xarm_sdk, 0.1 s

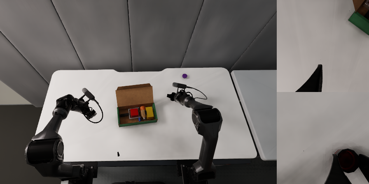R 469 -264 33, 49 -11 -86, -23 -97 -1, 38. L 325 271 151, 24 -23 -94, -69 -73 0, 77. Camera -46 5 1025, 49 -1 -87, 0 -100 1
right.set_servo_cartesian([468.7, -263.8, 33.1, -179.5, -30.3, -13.4])
right.set_gripper_position(328)
left.set_servo_cartesian([325.4, 271.3, 150.6, 179.9, -19.6, -43.5])
left.set_gripper_position(652)

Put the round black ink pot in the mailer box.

right.set_servo_cartesian([465.4, -259.6, 57.4, -180.1, -30.0, -6.0])
right.set_gripper_position(221)
left.set_servo_cartesian([325.3, 271.3, 150.5, 179.8, -19.5, -43.4])
left.set_gripper_position(644)
